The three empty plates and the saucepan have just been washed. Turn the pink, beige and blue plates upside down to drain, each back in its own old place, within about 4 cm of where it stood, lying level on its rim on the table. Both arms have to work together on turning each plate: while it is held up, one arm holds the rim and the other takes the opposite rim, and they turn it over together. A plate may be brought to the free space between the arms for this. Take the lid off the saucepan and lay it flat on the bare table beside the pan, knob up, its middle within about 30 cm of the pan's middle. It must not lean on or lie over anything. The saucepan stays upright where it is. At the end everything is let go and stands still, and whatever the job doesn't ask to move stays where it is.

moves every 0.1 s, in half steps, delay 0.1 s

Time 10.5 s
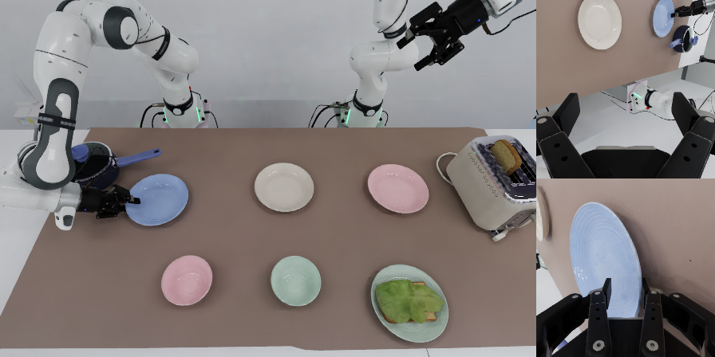C554 R400718378565570529436571472040e389612457 L584610414432573495427432494088e614591531

hold
R500500500500500500460 L502500500500500500491
R500500500500500500460 L502500500500500500491
R500500500500500500461 L502500500500500500491
R500500500500500500476
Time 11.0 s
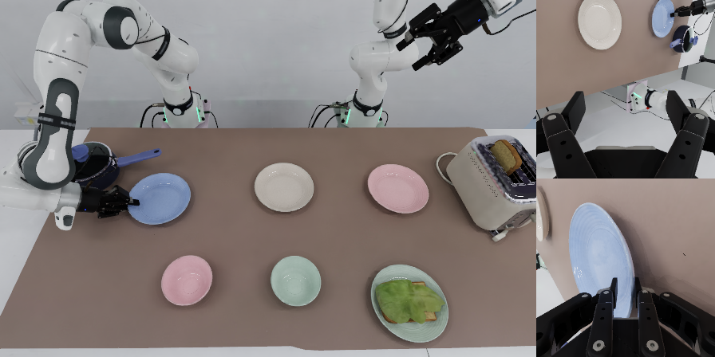C554 R400718378565570529436571472009e389612457 L584610414432573495427432494079e614591531

R500500500500500500491
R500500500500500500493
R500500500500500500493
R498500500500500500493
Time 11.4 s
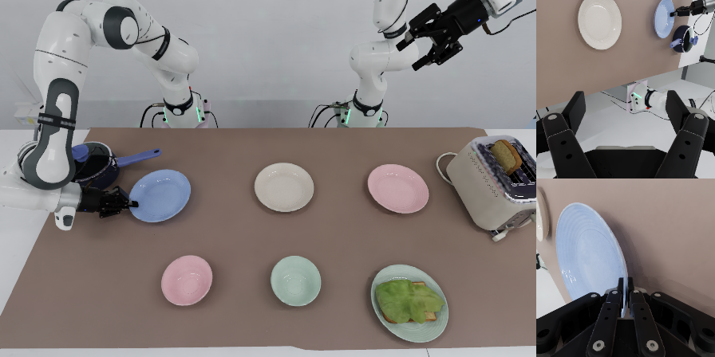C554 R400718378565570528436571472008e390611458 L584610414432573495427432495078e614591531

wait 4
R502472502
R504444502
R520420508500502500493
R536406514500504500493
R548404518500506500493
R564418528502506500493
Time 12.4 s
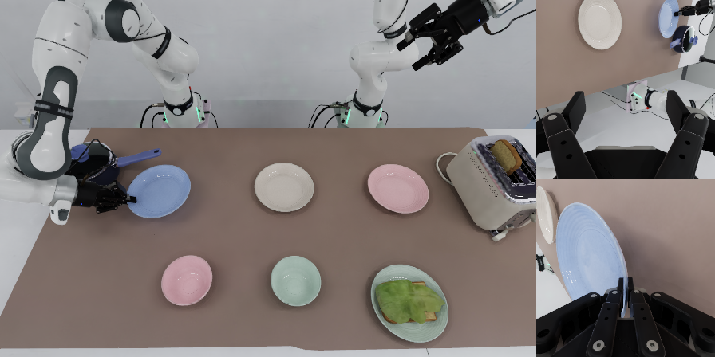C554 R403707377566571526434571473008e392607462 L584610414432573495427432494078e614591531

R574432534502508500493
R582444538502508500493
R560464530
R562470530500506500493
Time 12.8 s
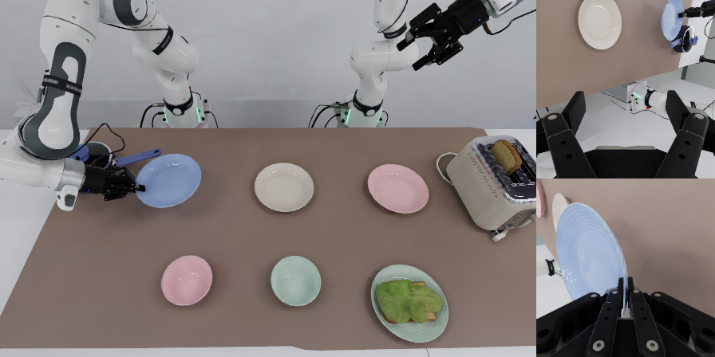C554 R414697381566571525433571476008e397601470 L584610414432573495427432494078e614591531

R566470528498508500493
R576468530498508500493
R560474524498506502493
R564470526498506502493
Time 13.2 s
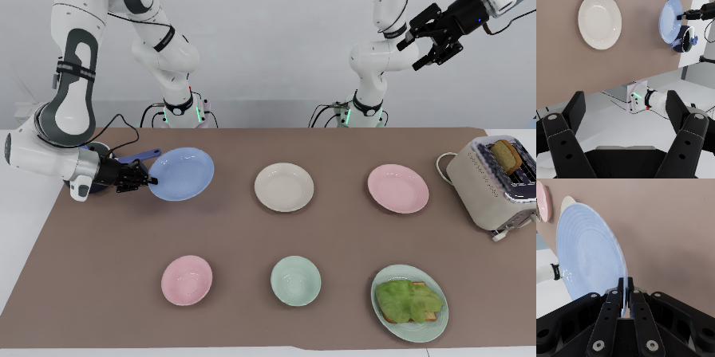C554 R424693384567571523433571478008e401596476 L584610414432573495427432494078e614591531

R568466526498508502493
R578462528498510500493
R560470524498508500493
R562468526498508502493
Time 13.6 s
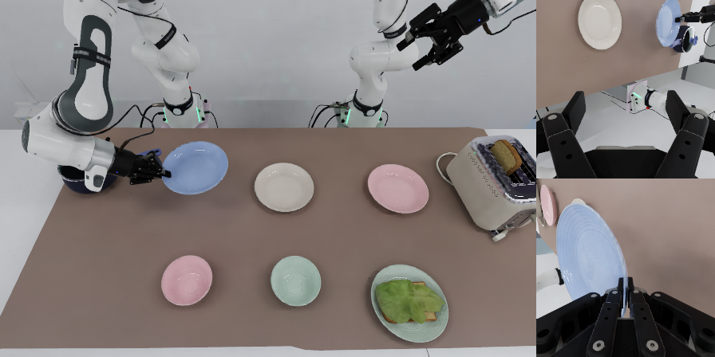C554 R435688388567571520431570481008e405593484 L584610414432573495427432494078e614591531

R564466526498508502493
R576462526498510500493
R560468520498506500493
R562466522498506502493 L474510498
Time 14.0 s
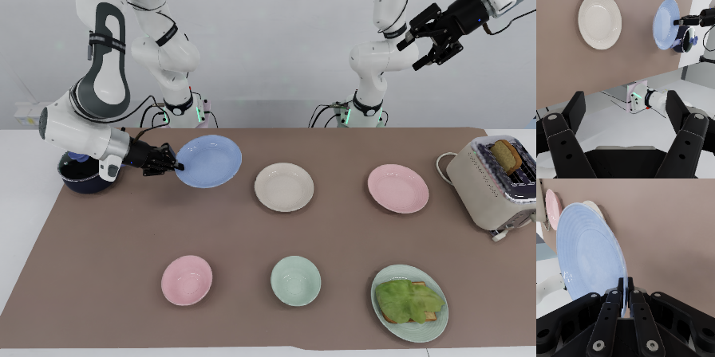C554 R444684391567571518431570483008e408591489 L584610414432573495427432494078e614591531

R566464522498508502493 L450520496
R576460524498510500493 L426528494
R560468520496508500493 L432528494
R562466522496506500493 L424530494
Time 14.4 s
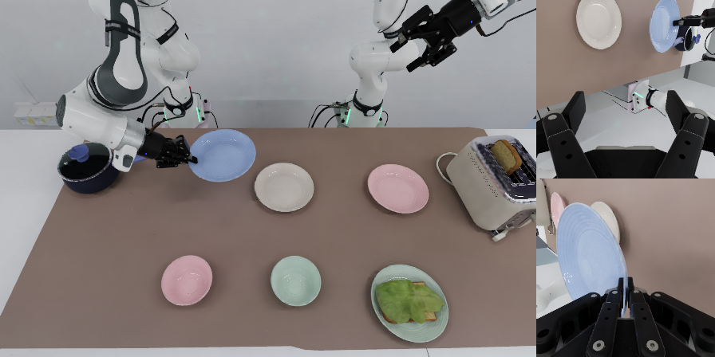C554 R455680394568572516429569486008e411589495 L578612414434575497425434496078e613591531

R564462524496508500493 L420530494498496504500
R574458524498508500493 L410532495498494506500
R558464520498506500493 L426526500498494506500
R562462520496506502493 L426528502498494504500
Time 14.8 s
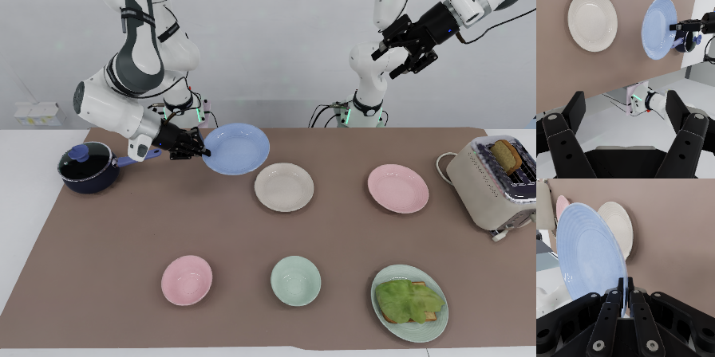C554 R465676398568572514429569488008e413588502 L568616412434575497425434496078e612591530

R566460520496508500493 L424528504498494504500
R578456522496510500493 L416532504498494504500
R560464520496506500493 L430526506498496506500
R562460522496506500493 L430532506498496506500
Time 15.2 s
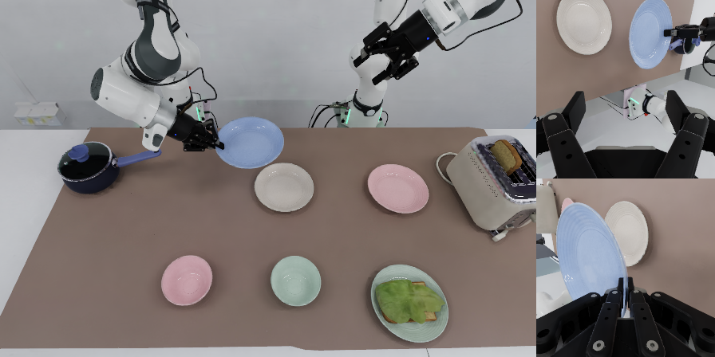C554 R476671401567573511428568490008e415588508 L557620411434575497425434496078e611591531

R564456520496508500493 L430538504498494506500
R574450522498508500493 L422546502498494504500
R558458518498506500493 L436538504500494504500
R556446516496506500493 L436544506500494504500
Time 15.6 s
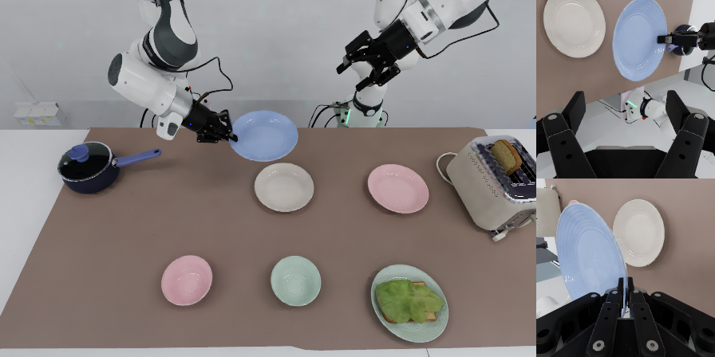C554 R485667404567574509427568493008e416588512 L549625411434575496425434496078e610591531

R554434514496508498493 L438548502500494504500
R560422512496508498493 L432558500500494504500
R548432508496506498493 L444548500500496504500
R542418504 L460532500
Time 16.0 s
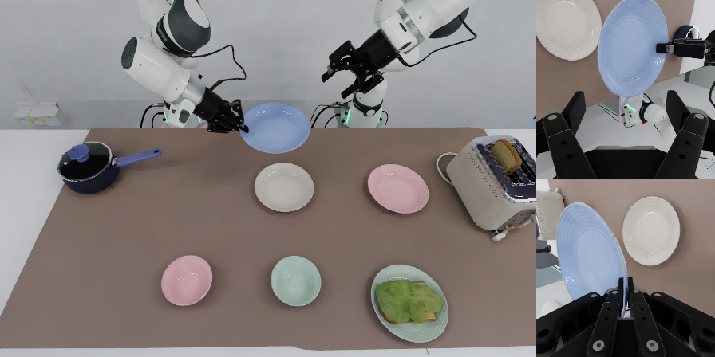C554 R492660407567574506426567496008e417588517 L541631411434575496425434496078e609591531

R536408500 L478516498500496504500
R536398498 L486508498500496504500
R530412498 L488506498500496504500
R522418500 L488506498500496504500
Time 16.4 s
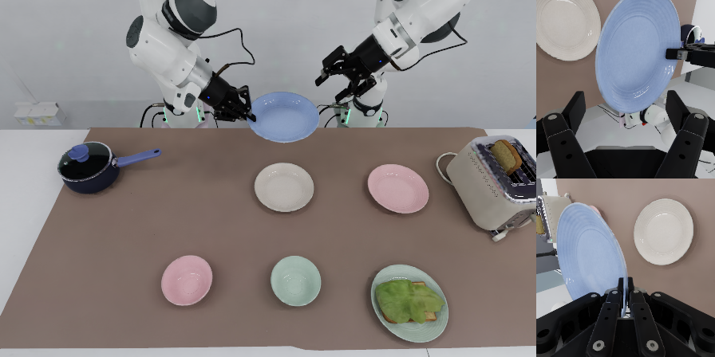C554 R497649407568574504427568496008e417588519 L540632411434575496425433496078e609591531

R514428498 L488506500
R508434498 L492506500
R506440498 L496504502
R502448496
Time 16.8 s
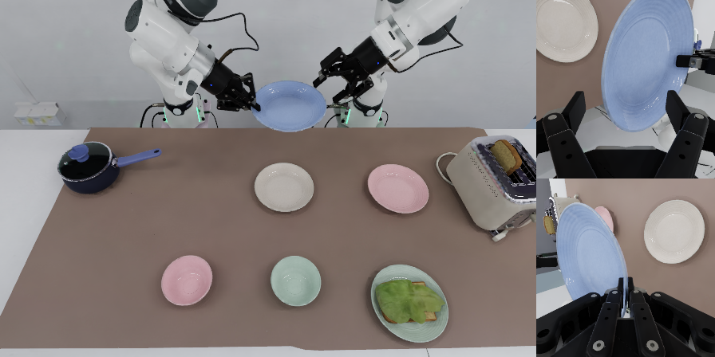C554 R499641408569572504428569496008e417588520 L538633411433574495426432494078e609591531

R498456496
R496460496
R494462496
R494462496
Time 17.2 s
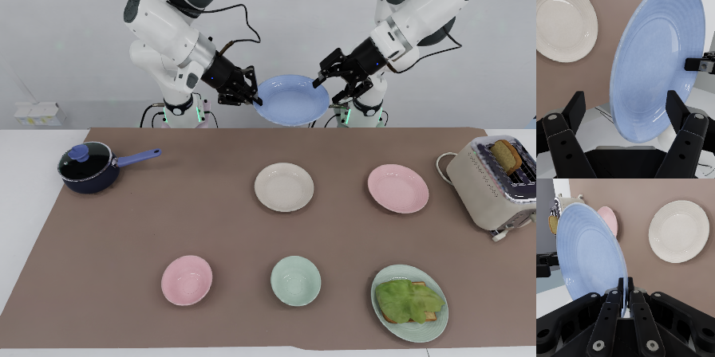C554 R500638408569572504428569496008e417588520 L538633411433574495426432494078e609591531

R494462496
R492468494
R490474494
R490480494
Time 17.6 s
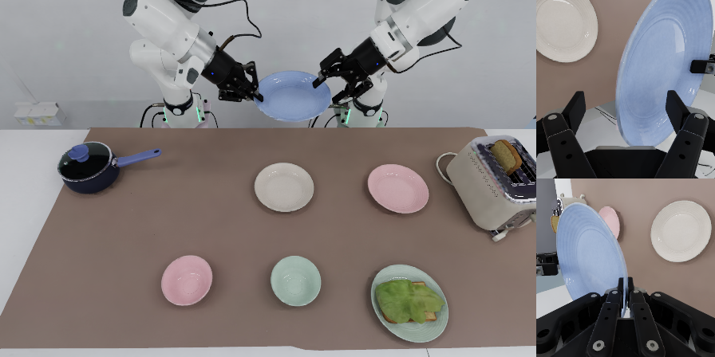C554 R501635408569572504428569496008e417588520 L538633411433574495427432494078e609591531

R490482494
R490482494
R492484494
R494488492
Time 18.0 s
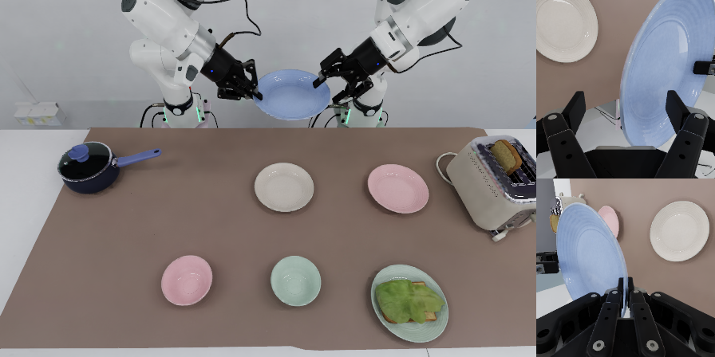C554 R500634408568573504427568495008e417588520 L539633411433574495427432494078e609591531

R498496494
R500502494
R502504494
R504506494
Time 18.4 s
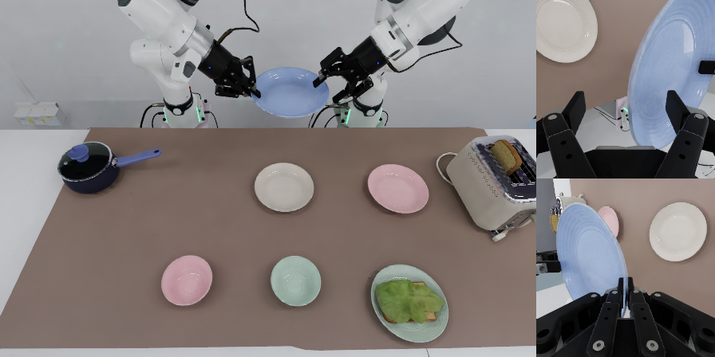C554 R499633408567574504427568495008e417588519 L539633411433574495427432494078e609591531

R504504496
R504502496
hold
hold
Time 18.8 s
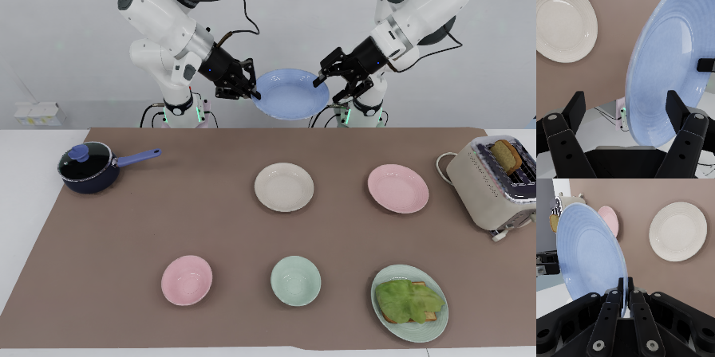C554 R499633407568573505427568495008e417588518 L539633411433574495427432494078e609591531

hold
hold
hold
R502502504
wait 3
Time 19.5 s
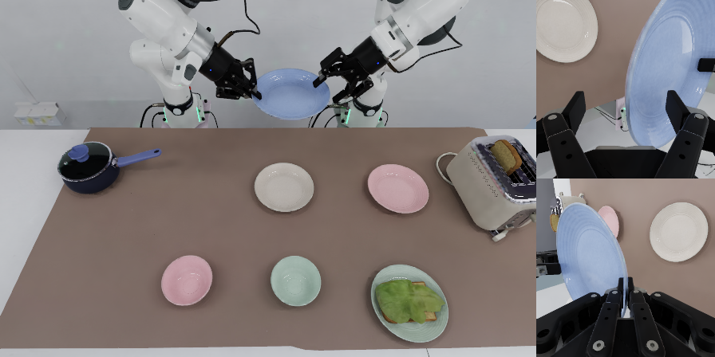C554 R500633407568573505427568495008e417588518 L539633411433574495427432494078e609591531

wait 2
L500498496500502500460
L500498492500504500460
L500496490500506500460
L500496486500506500460
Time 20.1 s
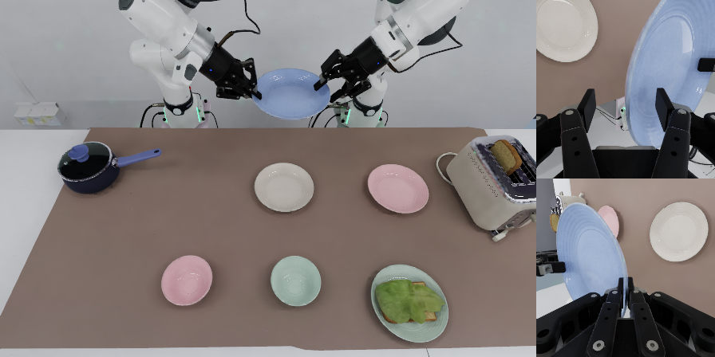C554 R500633407568573505427568495008e417588518 L539633411432574495427432494045e609591531

L498496484498506500460
L498494482498506500463
L496494484498508500477
L500498482498506498493
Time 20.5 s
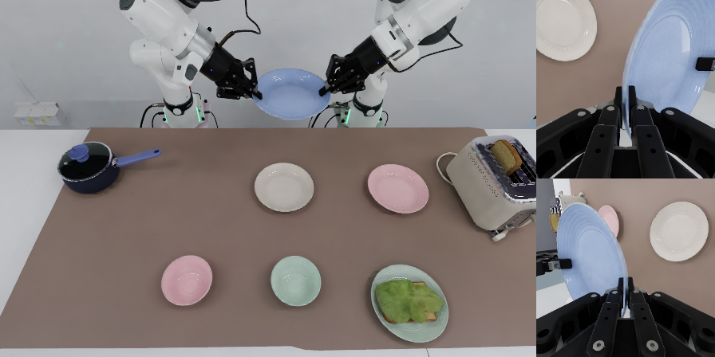C554 R500633407567574505427568495008e417588518 L539633412432573495427432494008e609591531

R496500502516500500493 L500500484514506500493
R496500504532500502493 L500500488530506500493
R496498504546500504493 L500502488546506502493
R496496496554500504493 L500502482554502502493
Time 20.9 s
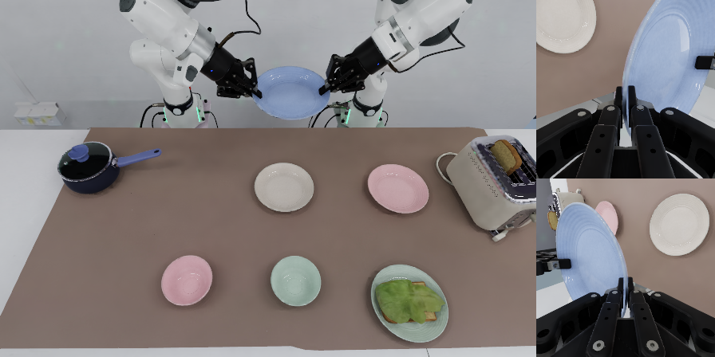C554 R500633410567573512426567503008e417588515 L539632414431572505428432489008e610590526

R496496490558498504493 L500502476556502502493
R496496486558496504493 L498502476558500502493
R496492486560496504493 L498502478558500502493
R496490488560496504493 L498500480558500502493
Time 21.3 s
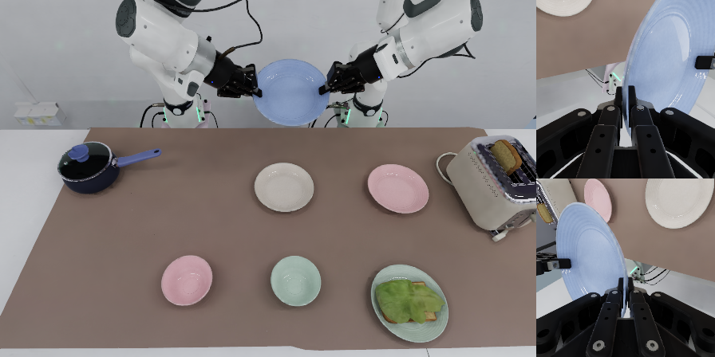C554 R500634411566568532425562521008e417588503 L539633414430567525429436471008e610589514

R496488490558496504493 L498498482556500502493
R496486492558496502493 L500496484556500502493
R498484492558498502493 L500496486558500502493
R500484494560498500493 L502494488558500502493
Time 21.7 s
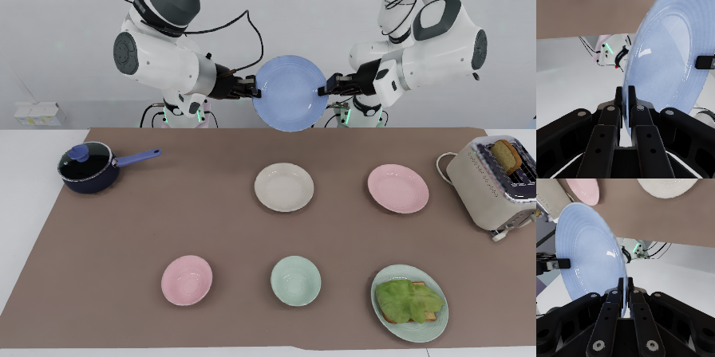C554 R499634412564559550423552537008e416591490 L538633415429556542430445455008e610589502

R500484494560498500493 L502494488558500502493
R500482492560498500493 L502494486558500502493
R500482490560498500493 L502492486558500502493
R500480490562498500493 L502492486560500502493
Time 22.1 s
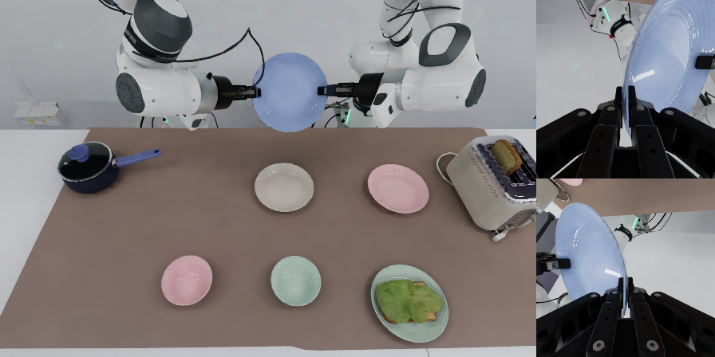C554 R499633413563544564422538550008e415595479 L538632416428540556431458441008e610591491

R500480490562500500493 L502492486560500502493
R500480490562500500493 L502492488560500502493
R500480488560500500493 L502492488558500502493
R500480488560500500493 L502492488558500502493
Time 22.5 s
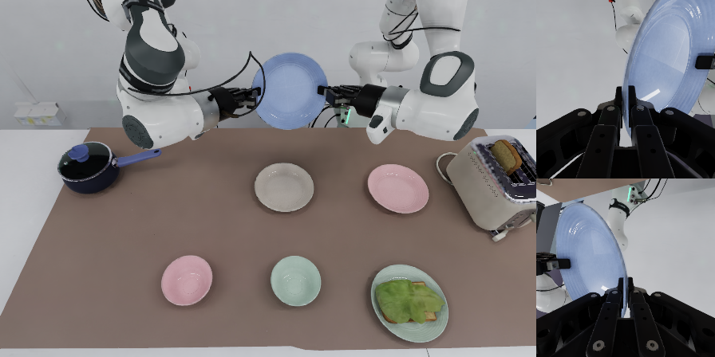C554 R499632414562526574422520559008e415599471 L538631416427521565432475431008e611594483

R500478486560500500493 L502490488558500502493
R500480486562500500493 L502492488560500502493
R500480488562500500493 L502494490560500502493
R500484490562500500493 L502496494562500502493
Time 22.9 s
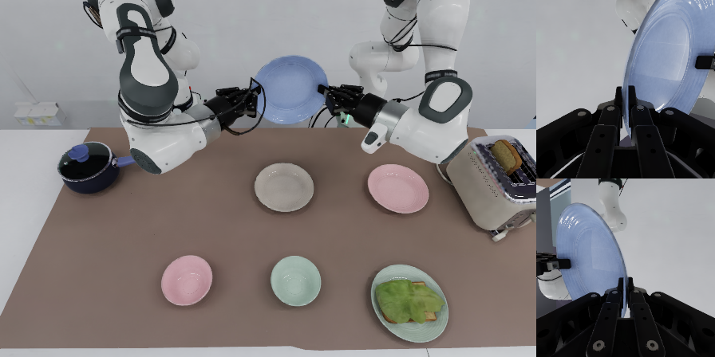C554 R499630413562503578422500562008e414603465 L538629415427499568432496427008e611597477

R500484492564500500493 L502496496562500502493
R500484492564500500493 L502496498562500502493
R500484492564500500493 L502496498562500502493
R500484492564500500493 L502494498562500504493
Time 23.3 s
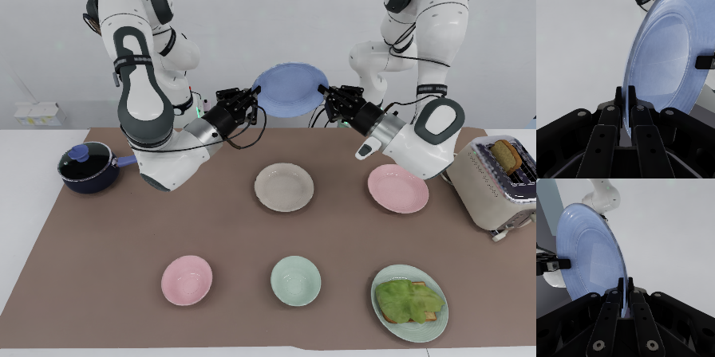C554 R499629413562485577422483560008e413605462 L538629415427481566432513428008e612598474

R500484492564502500493 L502494498562502504493
R500486492564502500493 L502496498562502504493
R498486490564502500493 L500496498562502504493
R498486490564502500493 L500494498562502504493
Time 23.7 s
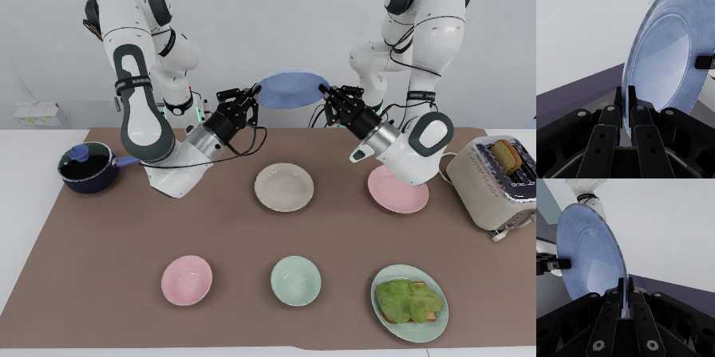C554 R499628413563466570423465553008e412605461 L538628415428462558431531434008e612599473

R498486490564502500493 L500494500562502504493
R498486492564502500493 L500492500562502504493
R498484494562502500493 L500492504562502504493
R496484496562504500493 L498488506560502504493
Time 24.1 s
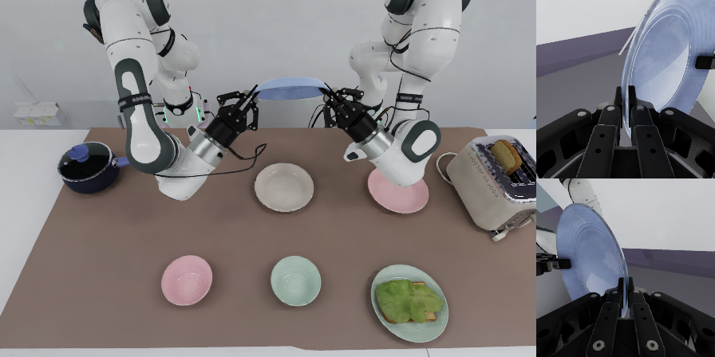C554 R499627411564448557423450540008e411605462 L539627413429445544430547446008e612598474

R496482498562504502493 L498486510560500504493
R498480500560504502493 L498486510560500502493
R498482500560504504493 L500486512560502502493
R498484500560504504493 L500488510560502502493
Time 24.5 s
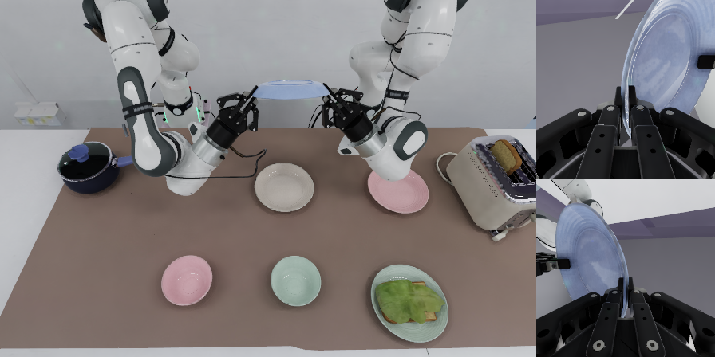C554 R499626410564435540424440524008e411602465 L539626412431432527428558461008e611596477

R498486498560504506493 L498490508560502500493
R496488498560504506493 L498492508560502500493
R496490498560504506493 L498494508560502500493
R496492498560504506493 L498494510560502500493
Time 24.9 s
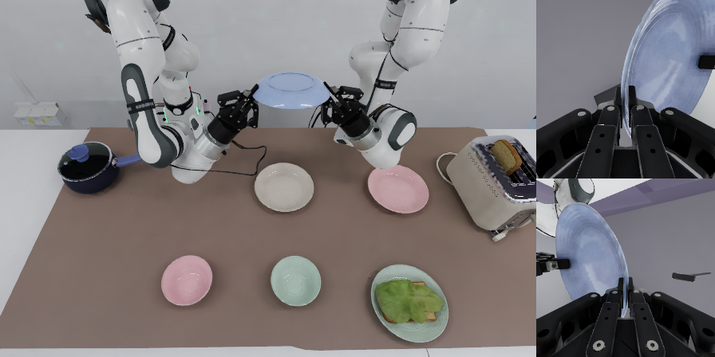C554 R500625408565427520425434505008e412598472 L539625411433426506426564479008e610593485

R496494502544504506493 L496496512544502498493
R494494506526504504493 L496496516526502496493
R494496504514504504493 L494498514514502496493
R494496494510504502493 L494498506510502496493
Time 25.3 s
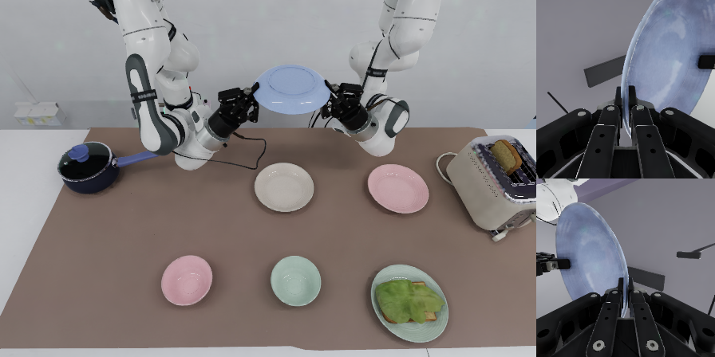C554 R500624410567426509426433495008e413595478 L539625412434425495426567489008e609591493

R492496490508504502493 L494500500508502498493
R492496488508504502493 L494498500506502498493
R492496492506502502493 L494498504
R494496494 L496498506
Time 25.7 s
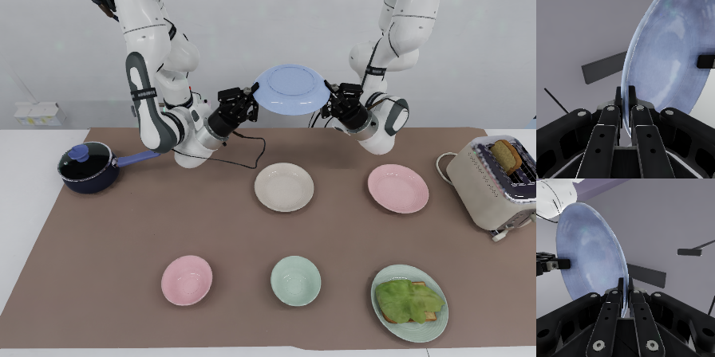C554 R500624409567426506426432494008e413594480 L539625411433426493426567491008e609591494

R496496496 L498498508
R498498496 L500498508
R500500494 L500500506
R500500494 L500500504
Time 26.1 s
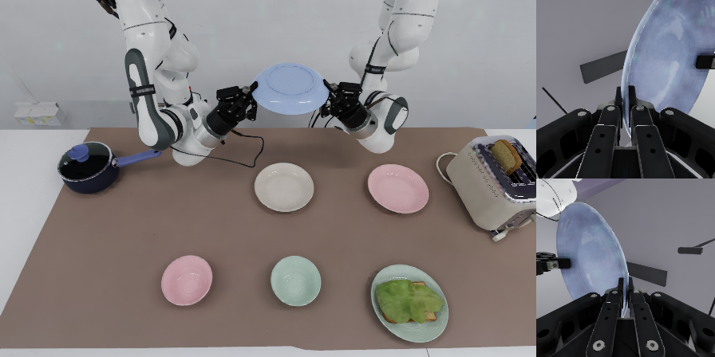C554 R499624409568427506427432493008e413593482 L538625412433426493427568492007e609590496

R500500494
R500500494
R500500494
R500500494
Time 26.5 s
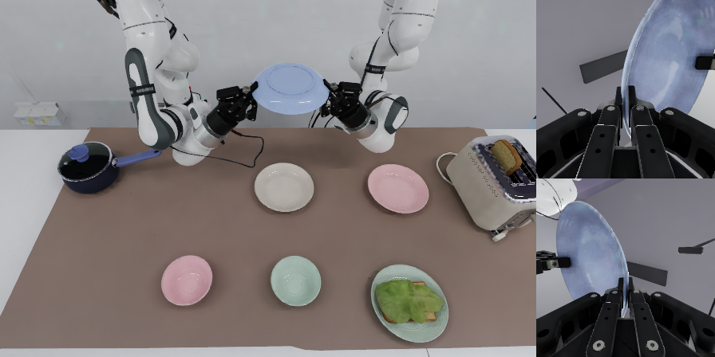C554 R499624409568427505427432493008e413593482 L538625412433426493427568492007e609590496

R500500496 L504504502500502500533
R500500496 L506506502500502500533
R500500496 L520518504500502490533
R502500506 L534532502500500480521
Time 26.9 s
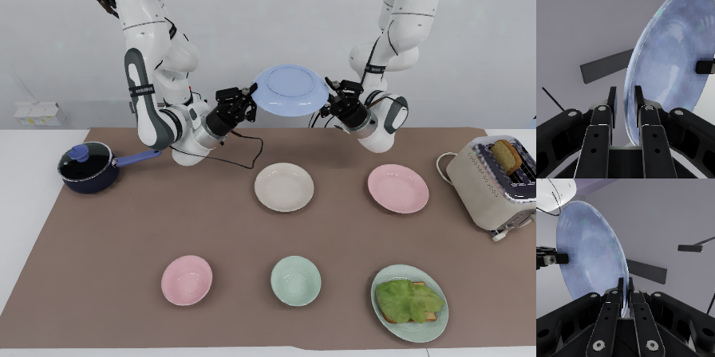C554 R498624407568427503427432495008e413593482 L539625413432427493427568493037e610590497

R506500510 L562534500502498468508
R506500512 L584532496502498462500
R506500512 L592524499502498460500
R480512504496494506493 L586498501490498470500
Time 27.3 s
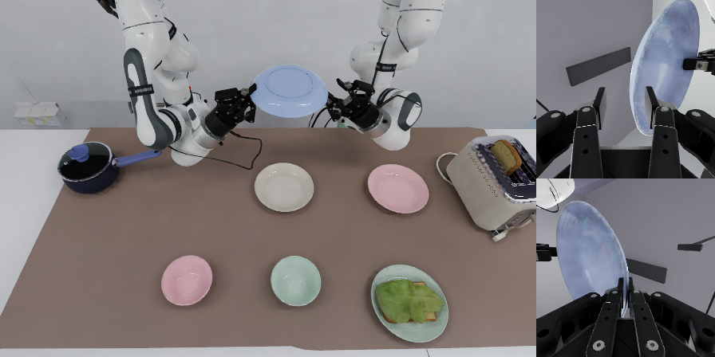C554 R499624407568427503427432494008e413593482 L549629414423437493437578494040e611589501

R454526494496494514493 L574480500480498480500
R426538482494494520493 L566468496472500488500
R432530480496496516493 L546474492476502492500
R426530476496496518493 L548474486472502494500
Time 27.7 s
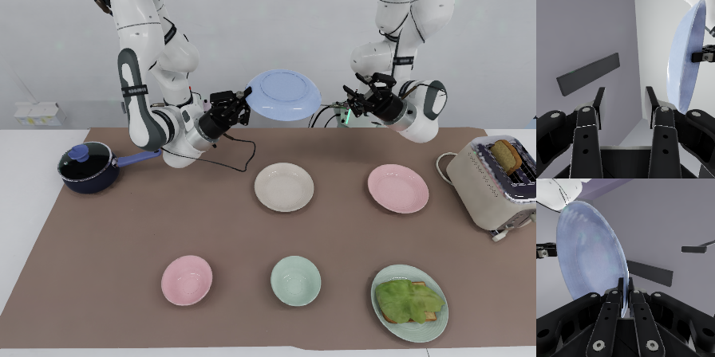C554 R491629406574433506433426494008e410593481 L559624416418443499443581486040e612589508

R428532480496494518493 L552474486466502494500
R422540478494492522493 L562470486460502494500
R438532480496494516493 L552482482468502496500
R434534476496496518493 L552486476468502496500
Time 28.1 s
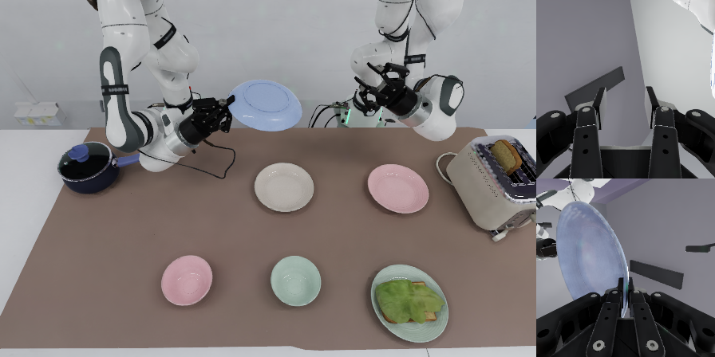C554 R481632404579440509440420494008e407594481 L565618417417445507445580476040e613589507

R432540474496494520493 L552490476466504498500
R422548472496494522493 L558488476462504498500
R436538474498496518493 L550498472470504500500
R432540472498496518493 L548500470470502498500
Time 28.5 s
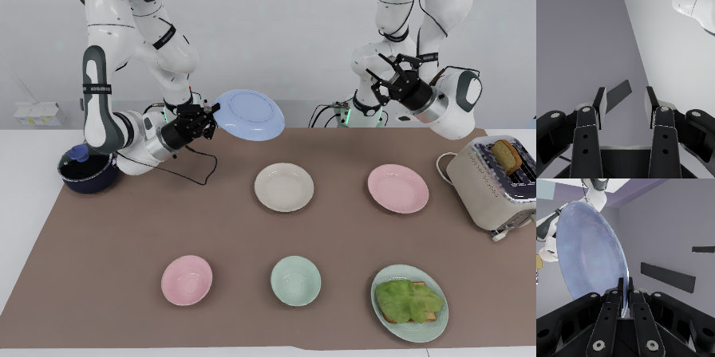C554 R472637401585448512449414494008e404594480 L571613418416448516446577466040e615589506

R432544472496494520493 L548502472468504498500
R422550472496492522493 L550500474462504498500
R436538474496494518493 L544504474470504498500
R432540472498496518493 L544508472470504498500
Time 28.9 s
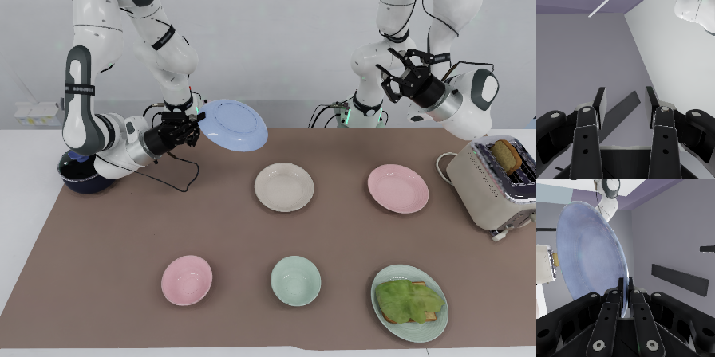C554 R462642398589457515457410495008e400596477 L575609418416452524446572456040e616589502

R428544472498494520493 L542510474466504498500
R420550472496494522493 L544508474462504498500
R434540476496494518493 L538512472470504498500
R430542474498494518493 L536514472470504498500
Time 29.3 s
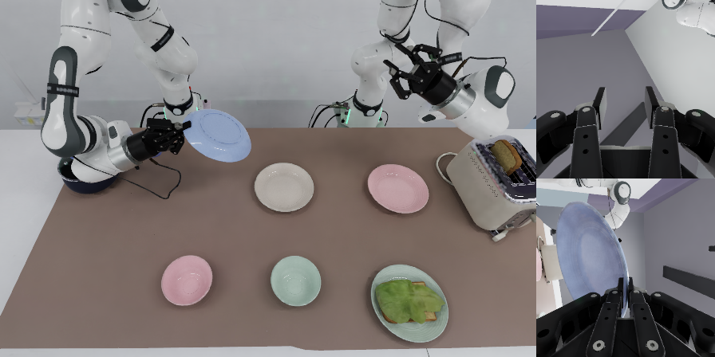C554 R452647395593467517467406496008e396598475 L578606418415457532447566447040e618590499

R428546474498494520493 L536518474466504498500
R418550472496492522493 L536518474462506498500
R432540476498494518493 L534520472470504500500
R428542474498494518493 L530522472470504500500
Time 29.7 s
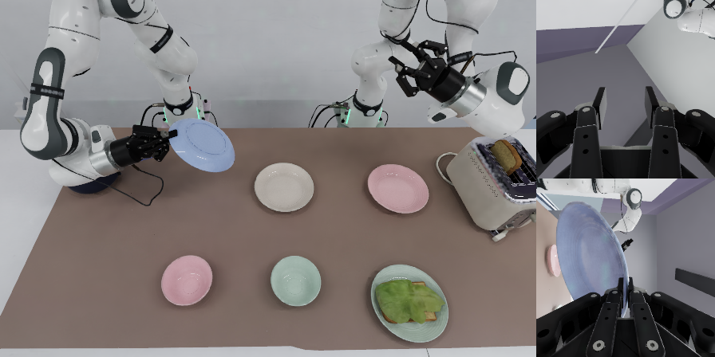C554 R443653392595476519477403497008e393600472 L580605418415464539447559439040e619590496

R424544474498494520493 L528526472468506500500
R416550474496492522493 L528528474462506498500
R432540478498494516493 L526526472470506498500
R428540476498494518493 L522528472470506498500
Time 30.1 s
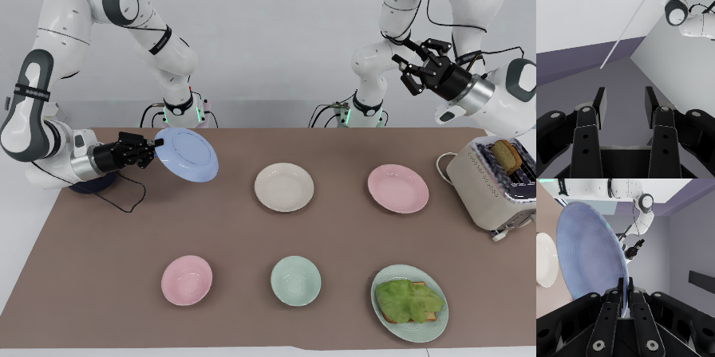C554 R432658389597487521487401498008e389603468 L582604418415471545447550431040e620591494

R424544478498492518493 L520530472468506498500
R414550475496492522493 L518532474462506498500
R428540480498492516493 L516530474470506500500
R432548480500494510493 L514528474470508500500
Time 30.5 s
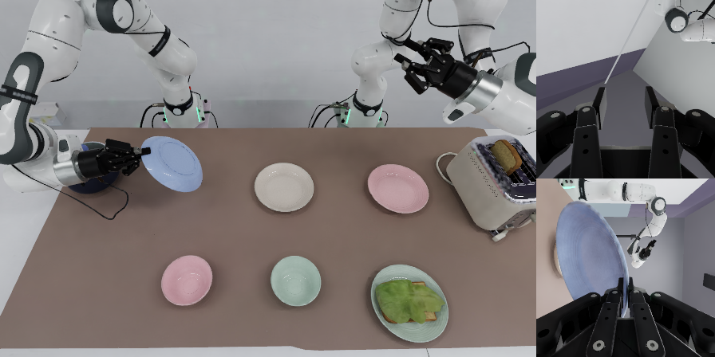C554 R423663386597497523497400500008e386607465 L582604419415479549447541426040e620591492

R434560484500494504493 L514530474466508500500
R432572484 L514532474462510498500
R444560490500494498493 L514532472470508498500
R456562494498494496493 L514530472470510498500
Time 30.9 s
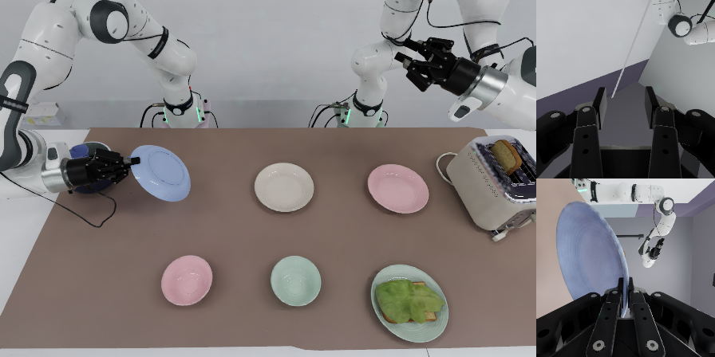C554 R415671383597499523500400498008e382612461 L582604419416487552447531421040e621592491

R468562498498494496493 L514532472470508500500
R476560502496494498493 L514532472470508500500
R480554504496494498493 L514532472472508500500
R482542504496496500493 L514532472478508500500
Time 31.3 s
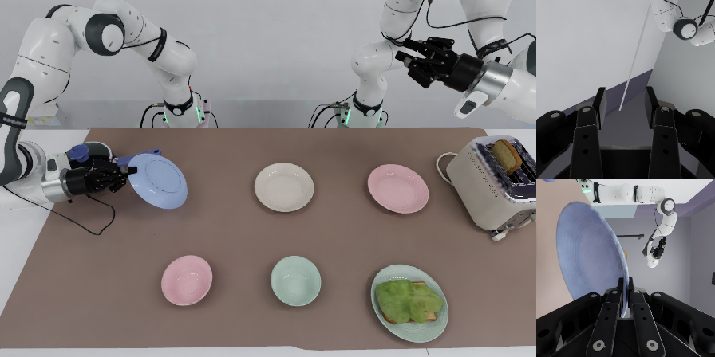C554 R413679382597498523498400498008e379617457 L582604419416495555446522419040e621592490

R484536504 L514532470478508498500
R486532506496496500493 L514534470478508498500
R488532506494496500493 L514534470478508498500
R490532506494496500493 L512532468478508500500
